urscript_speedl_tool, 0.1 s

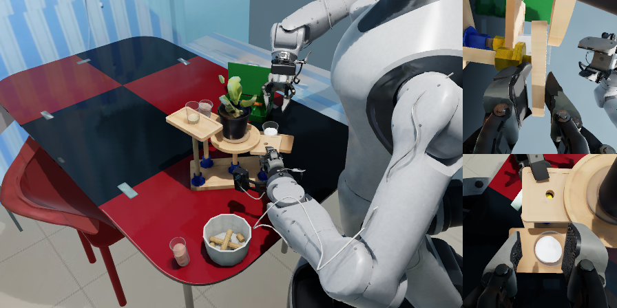R 133 626 982, -18 65 -74, -97 0 24, 41. L 111 705 875, -12 10 99, -12 -99 8, 12. Camera 851, 0 63 78, 100 0 0

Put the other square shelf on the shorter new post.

speedl(in_tool([0.000, 0.000, 0.000, 0.00, 0.00, 0.00]), a=5) # right
rq_move(170) # right
speedl(in_tool([-0.006, -0.011, 0.001, -0.09, 0.00, 0.16]), a=5) # left
rq_move(255) # left
